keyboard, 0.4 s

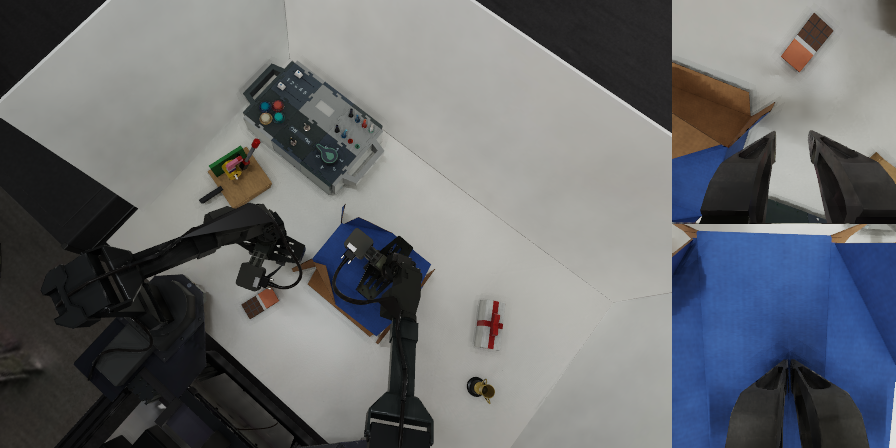R 93 1116 154, -24 94 24, 62 -4 78, 0. L -133 1084 166, 0 98 -20, -93 7 35, 27. Camera 1269, 1 98 22, 100 -1 0

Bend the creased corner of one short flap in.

L> d7 f11 s5 i14 e19 l2 x3
